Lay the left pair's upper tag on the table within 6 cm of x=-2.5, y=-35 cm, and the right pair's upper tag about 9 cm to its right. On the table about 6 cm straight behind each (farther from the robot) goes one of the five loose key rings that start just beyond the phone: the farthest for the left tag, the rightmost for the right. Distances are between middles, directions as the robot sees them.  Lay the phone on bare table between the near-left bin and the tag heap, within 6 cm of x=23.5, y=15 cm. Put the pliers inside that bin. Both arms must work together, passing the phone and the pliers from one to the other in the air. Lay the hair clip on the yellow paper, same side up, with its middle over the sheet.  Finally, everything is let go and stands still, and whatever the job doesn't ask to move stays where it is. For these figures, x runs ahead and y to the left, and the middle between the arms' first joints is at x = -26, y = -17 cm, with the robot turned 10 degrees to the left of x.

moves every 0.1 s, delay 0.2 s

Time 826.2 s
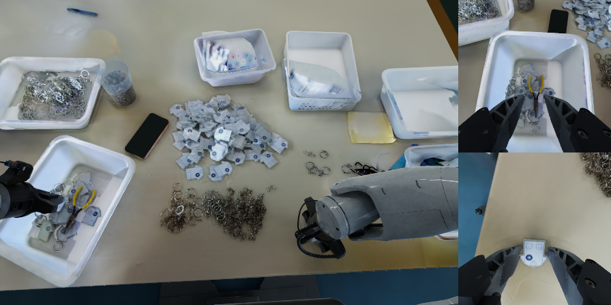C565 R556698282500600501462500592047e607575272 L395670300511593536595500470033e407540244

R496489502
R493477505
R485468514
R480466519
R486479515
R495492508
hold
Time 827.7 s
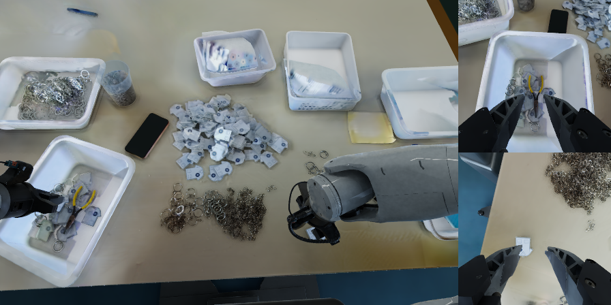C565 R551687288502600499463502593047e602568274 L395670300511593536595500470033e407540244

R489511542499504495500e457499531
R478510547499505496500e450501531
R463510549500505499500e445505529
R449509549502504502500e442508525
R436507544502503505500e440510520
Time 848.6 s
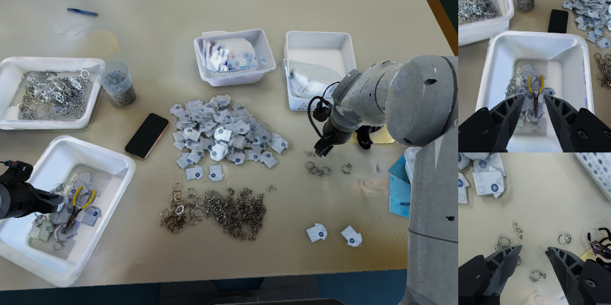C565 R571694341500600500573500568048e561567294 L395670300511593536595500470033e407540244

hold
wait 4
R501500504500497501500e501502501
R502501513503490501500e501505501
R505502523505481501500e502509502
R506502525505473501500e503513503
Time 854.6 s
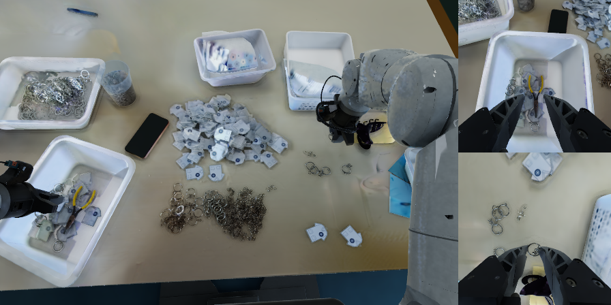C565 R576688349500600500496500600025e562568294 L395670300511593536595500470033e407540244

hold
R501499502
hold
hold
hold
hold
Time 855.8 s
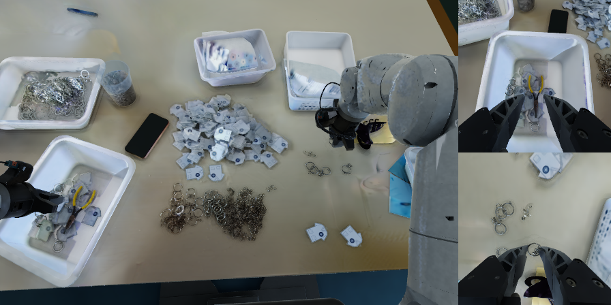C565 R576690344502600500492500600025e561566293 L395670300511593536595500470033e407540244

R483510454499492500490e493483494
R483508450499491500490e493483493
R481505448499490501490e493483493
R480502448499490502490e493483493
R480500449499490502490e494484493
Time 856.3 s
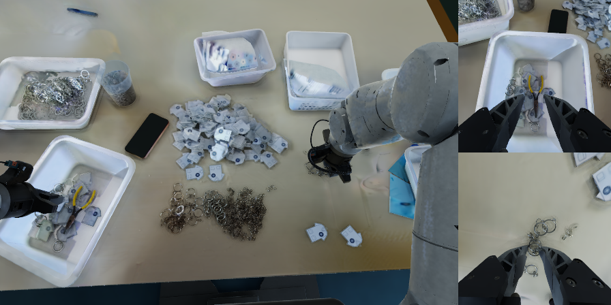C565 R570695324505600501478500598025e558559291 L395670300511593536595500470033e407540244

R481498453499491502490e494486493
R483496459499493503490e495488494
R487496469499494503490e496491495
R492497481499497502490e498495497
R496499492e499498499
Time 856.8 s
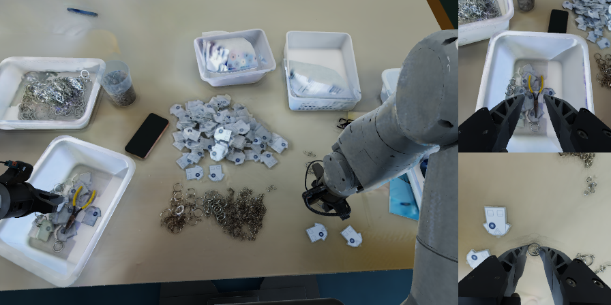C565 R562695301501600500463500593025e556553288 L395670300511593536595500470033e407540244

R498499499
R498500500
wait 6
R500505500
R500511500
R500511499
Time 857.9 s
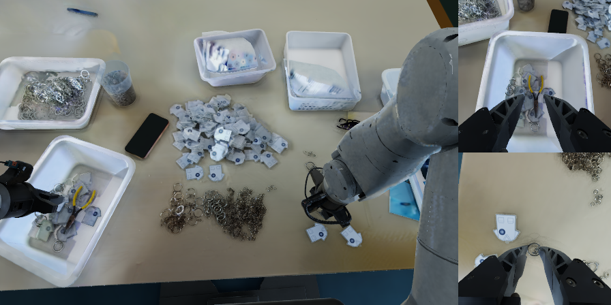C565 R560695298500600500462500592025e555552287 L395670300511593536595500470033e407540244

R500508499
R501504500500500499514
R501502500500500499514
R500500500500500500511
hold
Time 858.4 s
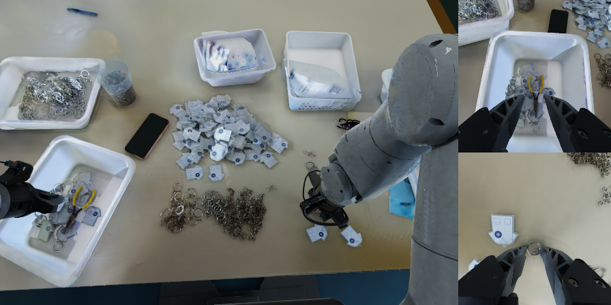C565 R560698298500600500462500592032e555555289 L395670300511593536595500470033e407540244

hold
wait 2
R503488504
R506477507
R512468516
R516466521
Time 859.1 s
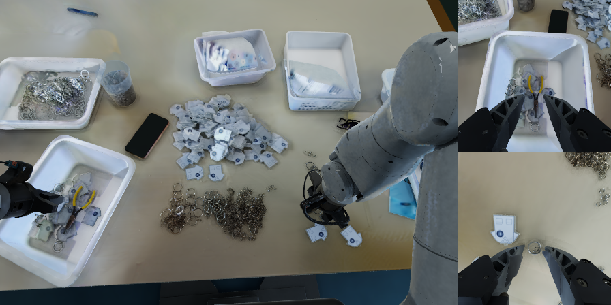C565 R561696298500600499461501592038e555553288 L395670300511593536595500470033e407540244

R511478516
R505492508
hold
hold
hold
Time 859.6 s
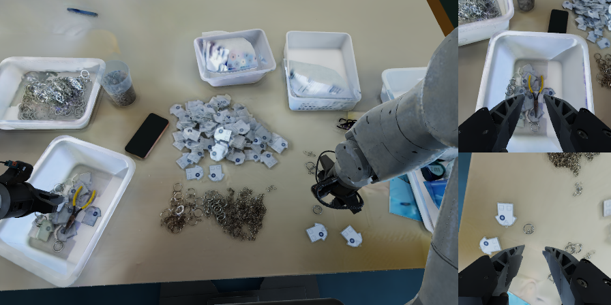C565 R565686304500600500462500592038e558546283 L395670300511593536595500470033e407540244

R502501504e502502501
R507505516501504500500e509507505
R514509529501509500500e519515509
R522513538501513500500e526522511
R528515542501515501500e530526511
R534515539500516500500e530529510
R536513532500515500500e528527507
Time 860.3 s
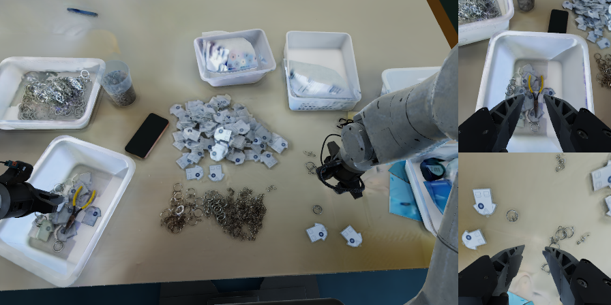C565 R572689316500600501475499597038e564551286 L395670300511593536595500470033e407540244

R531511523500513500500e523523504
R521507513499509500500e515515502
R508504506500503500500e506507501
R501502502
hold
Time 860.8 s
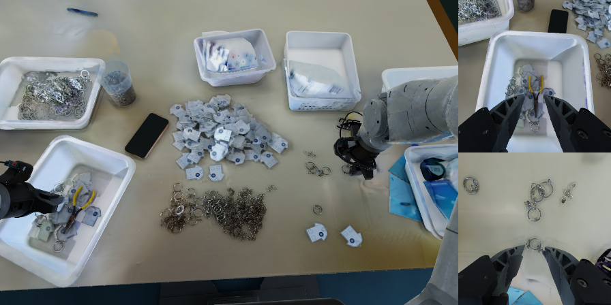C565 R586694328500600500495500600038e575561288 L395670300511593536595500470033e407540244

hold
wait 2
R499502500
R499504499
R499505500
R499505500
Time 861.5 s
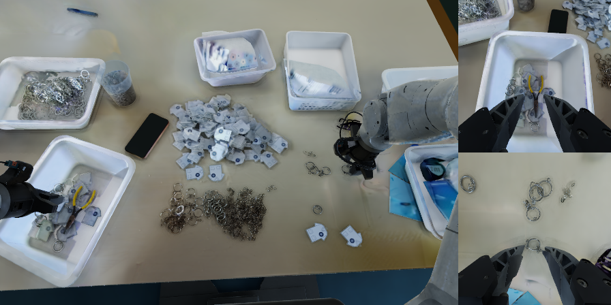C565 R586695328500600500495500600038e575562289 L395670300511593536595500470033e407540244

R499504500
R498504500
R498505500
R498505500
R499504500
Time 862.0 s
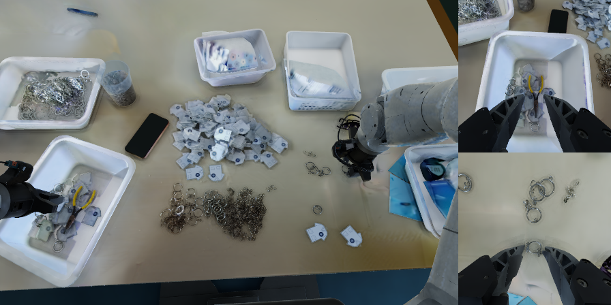C565 R585697328500600500495500600038e575563289 L395670300511593536595500470033e407540244

R499503501
R499502501
R499502501
R500502501
R500502501
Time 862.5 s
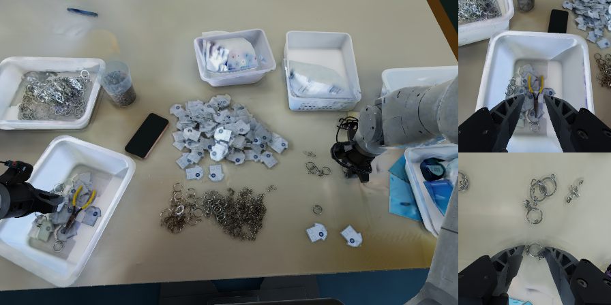C565 R585699327500600500495500600038e575565290 L395670300511593536595500470033e407540244

R499503501
R499503501
R500500500
hold
R500499500
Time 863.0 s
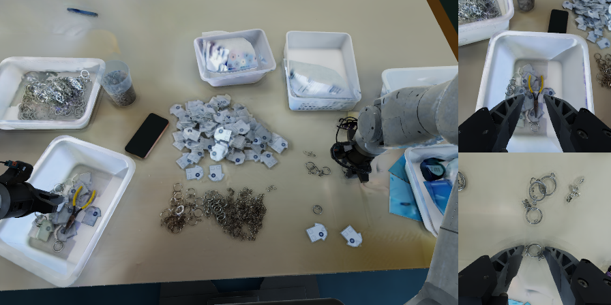C565 R585699328500600500495500600038e575565290 L395670300511593536595500470033e407540244

hold
R500500500
R500501500
R500501500500500500477
R500501500500500500477
R500501500500500500485
R500499500500500500491
R500499500500500500491
R500499500500500500491
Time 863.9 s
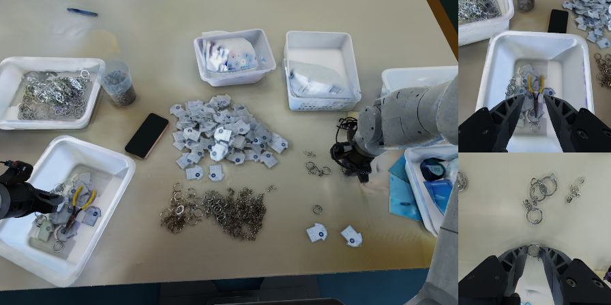C565 R585699327500600500495500600025e575564289 L395670300511593536595500470033e407540244

R500489498
R500479495
R499471489
R499468482
R499479489
R500491498
hold
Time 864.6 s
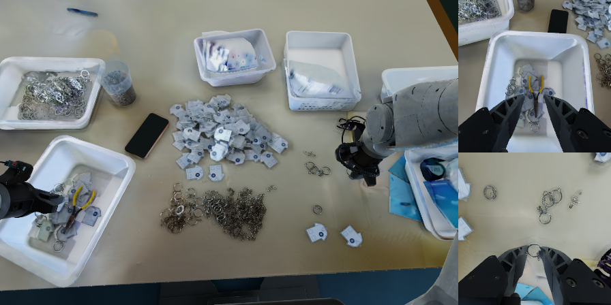C565 R584689322500600500495500600025e576555285 L395670300511593536595500470033e407540244

hold
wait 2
R503503494500497499490e499499500
R506510475500490497490e498498500
R505517451499482497490e496497499
R497517436498478499490e495496499
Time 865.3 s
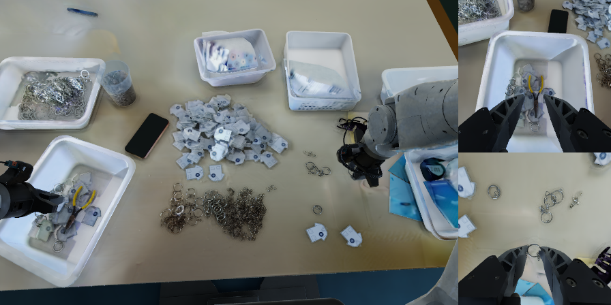C565 R585689320502600501491499600025e575553284 L395670300511593536595500470033e407540244

R489512436497480503490e496496499
R488506454498487504490e497497499
R494502479499496502490e499499500
R499500495
hold
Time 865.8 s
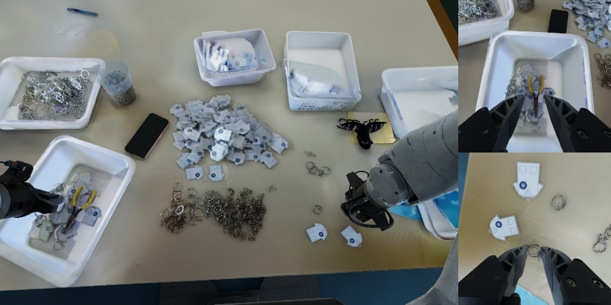C565 R583695296500600500462500592025e574552284 L395670300511593536595500470033e407540244

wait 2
R500506500
R500511500
R499511499
R499508498
R499504499500500500514
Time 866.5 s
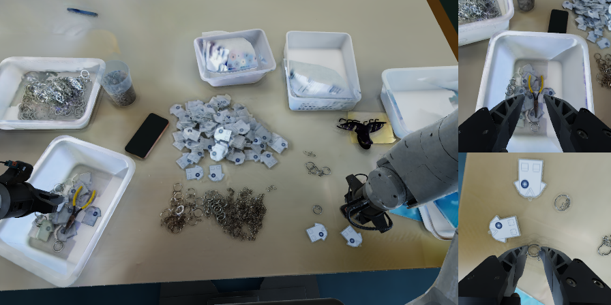C565 R583697295500600500462500592025e574553285 L395670300511593536595500470033e407540244

R498502499500500500514
R498501500500500500511
R498501499
R499501499
R498501499
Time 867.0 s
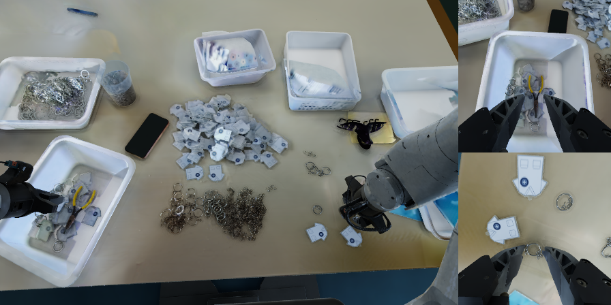C565 R583698295501600501462500592038e574554285 L395670300511593536595500470033e407540244

hold
R501491502
R504481504
R511470515
R516465522
R520462527
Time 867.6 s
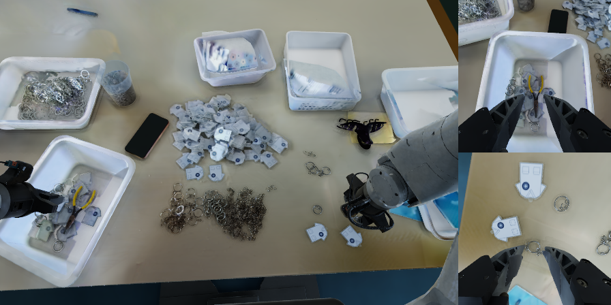C565 R583694296500600499462501592038e574551284 L395670300511593536595500470033e407540244

R520462527
R519465526
R517467524
R511480515
R505492507
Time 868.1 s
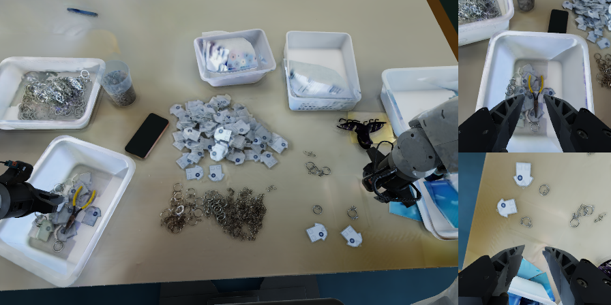C565 R591677306500600499461501592038e573541276 L395670300511593536595500470033e407540244

hold
hold
hold
hold
hold
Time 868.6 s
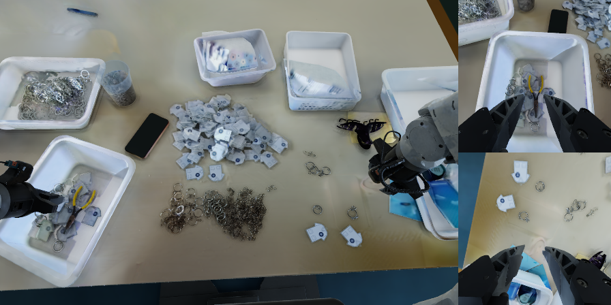C565 R593674309500600500462500592038e573540275 L395670300511593536595500470033e407540244

hold
hold
hold
hold
hold
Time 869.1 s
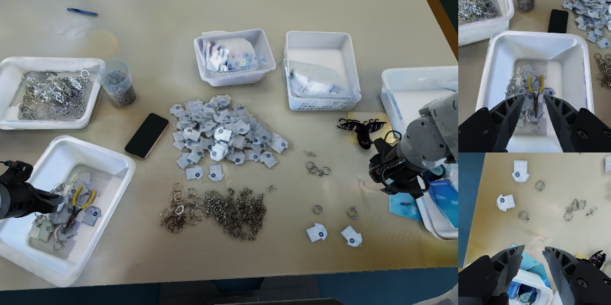C565 R593673309501600500462500592038e573539275 L395670300511593536595500470033e407540244

hold
hold
hold
hold
hold
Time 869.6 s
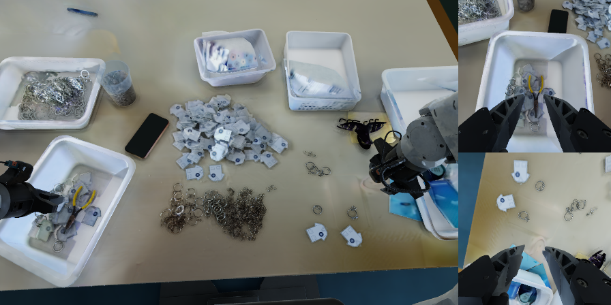C565 R593673309501600500462500592038e573539275 L395670300511593536595500470033e407540244

done
